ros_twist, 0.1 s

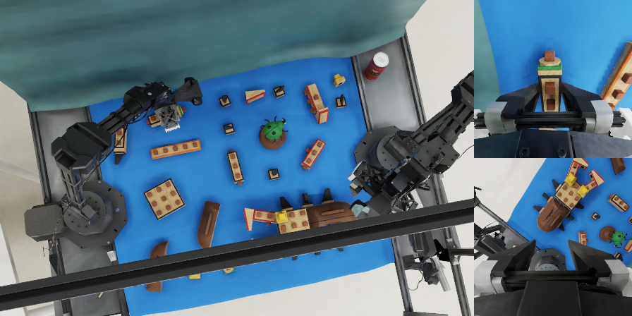R -135 -270 361, -13 20 -97, 77 63 3, 55. L 275 192 21, 0 1 -100, -99 -17 0, 31. Camera -193 47 1399, 20 -3 -98, -18 -98 0

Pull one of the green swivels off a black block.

right_twist: {linear: {x: 0.054, y: 0.073, z: -0.024}, angular: {x: -0.15, y: 0.33, z: -1.16}}
right_gripper: {position: 0.056}
left_twist: {linear: {x: -0.003, y: -0.033, z: 0.155}, angular: {x: -0.07, y: -0.11, z: 0.01}}
left_gripper: {position: 0.000}
